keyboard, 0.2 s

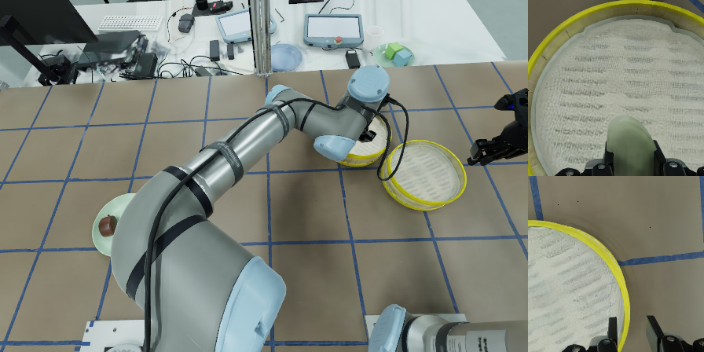R 577 574 296, 0 100 1, 100 0 -5, 30. L 258 627 427, 20 95 25, 77 0 -64, 33. Camera 693, -4 91 41, 100 5 0

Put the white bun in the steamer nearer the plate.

R> x1 L> x33
